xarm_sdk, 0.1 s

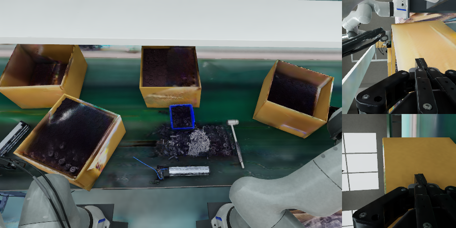R 514 -852 122, 99 -12 -13, -13 1 -99, 0. L 209 563 139, -13 -99 -11, 1 11 -99, 0. Camera -8 -11 942, 50 -4 -87, -2 -100 3
right.set_servo_cartesian([513.7, -851.9, 122.4, -97.3, -0.1, -96.7])
right.set_gripper_position(0)
left.set_servo_cartesian([209.3, 562.8, 138.9, -96.1, -0.1, 172.7])
left.set_gripper_position(2)

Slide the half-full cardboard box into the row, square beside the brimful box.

right.set_servo_cartesian([513.7, -852.3, 122.6, -97.3, -0.1, -96.8])
right.set_gripper_position(3)
left.set_gripper_position(0)
